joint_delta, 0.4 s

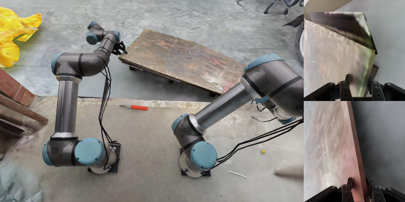R joints 27 -45 99 -124 -49 -189, 528 -606 116, 46 53 -71, -70 -28 -66, 34. L joints 92 -21 40 -98 -132 0, 823 231 166, -14 -67 -73, -16 74 -65, 38. Camera -133 -18 1133, 48 1 -88, 3 -100 1

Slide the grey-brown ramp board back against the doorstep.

R505488487530494509466 L498506461543503496463
